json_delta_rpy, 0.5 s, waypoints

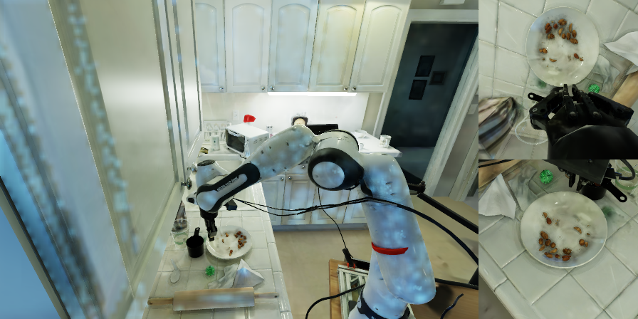R 622 -121 90, -1 3 -100, -62 78 3, 18. Camera 286 568 792, 27 -87 -41, -96 -29 0

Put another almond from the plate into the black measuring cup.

{"arm": {"position": {"x": -60.2, "y": -21.6, "z": -28.3}, "rotation": {"roll": 0.3, "pitch": -0.8, "yaw": 38.4}, "grip": 0.21}}
